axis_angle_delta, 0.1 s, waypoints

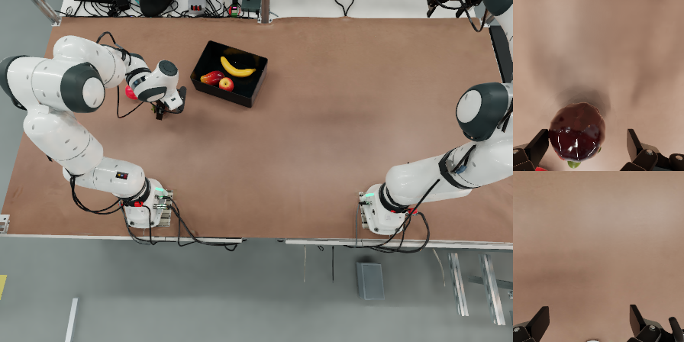R 526 -570 482, -7 -2 -100, -4 -100 2, 89. L 407 511 39, 0 41 -91, -100 2 1, 85. Camera -206 13 1176, 27 2 -96, 3 -100 -1

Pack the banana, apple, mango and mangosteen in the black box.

right gripper: 8.9
left position: 1.2 0.3 -1.3; rotation: 0.26 -0.93 -0.27 0.8; gripper: 8.5
